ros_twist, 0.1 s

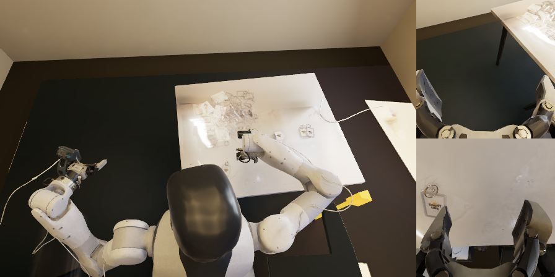R 396 -229 69, 14 1 -99, -2 -100 -1, 84. L 355 447 291, 88 -37 -29, -38 -92 5, 126. Camera -83 -21 1206, 47 -2 -88, -5 -100 -1

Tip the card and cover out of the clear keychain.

right_twist: {linear: {x: -0.027, y: 0.102, z: -0.036}, angular: {x: 0.19, y: 0.52, z: -0.09}}
right_gripper: {position: 0.076}
left_twist: {linear: {x: 0.000, y: 0.000, z: 0.000}, angular: {x: 0.00, y: 0.00, z: 0.00}}
left_gripper: {position: 0.126}
